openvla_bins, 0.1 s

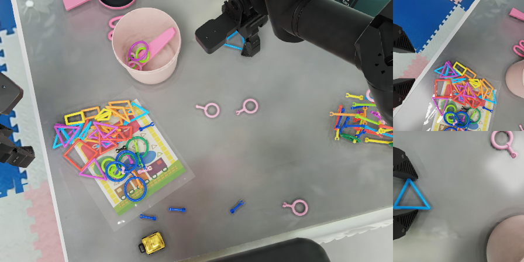R 96 -205 1170, 0 21 98, -62 -77 16, 50. L -330 24 932, 1 3 100, 76 65 -3, 41. Camera 1110, 0 -21 -98

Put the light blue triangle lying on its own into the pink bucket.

127 128 123 128 128 128 18 128 128 128 128 128 128 99
